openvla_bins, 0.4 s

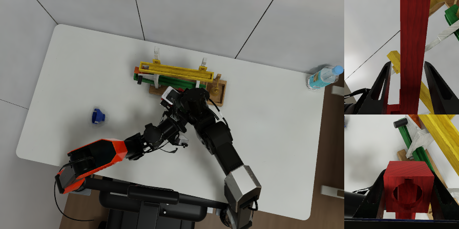R -5 -55 856, -56 -43 71, 61 -79 0, 46. L 60 -19 917, 76 -63 15, -46 -36 81, 44. Camera 1047, 1 -18 -98

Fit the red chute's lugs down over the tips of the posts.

128 128 128 128 128 128 1 128 128 128 129 128 128 0
